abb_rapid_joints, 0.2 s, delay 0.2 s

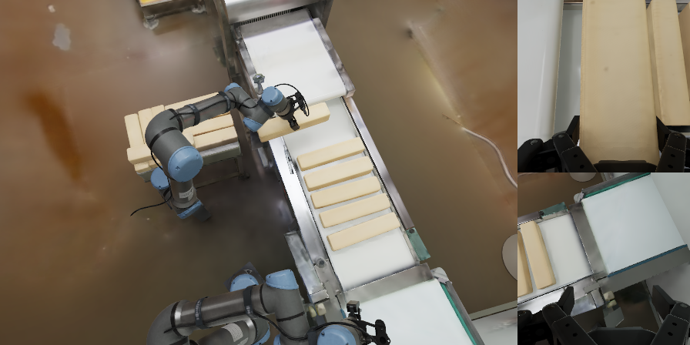R joints -113 -57 -99 -88 81 14, 235 -596 504, 34 -32 -88, -65 -76 2, 88. L joints -87 -104 -102 -40 80 19, 659 154 216, 40 -16 -90, -34 -94 2, 78. Camera 107 -262 1493, 19 24 -95, 78 -62 0
T_ROB_R: MoveAbsJ [-113.4,-57.2,-98.6,-87.7,81.3,13.8], vmax, fine, tool0;
T_ROB_R: g_MoveTo 87.6;
T_ROB_L: MoveAbsJ [-87.3,-104.0,-102.0,-40.1,79.6,19.0], vmax, fine, tool0;
T_ROB_L: g_MoveTo 78.4;

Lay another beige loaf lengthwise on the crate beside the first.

T_ROB_L: MoveAbsJ [-75.0,-88.7,-118.7,-41.8,74.4,31.0], vmax, fine, tool0;
T_ROB_L: g_MoveTo 78.2;
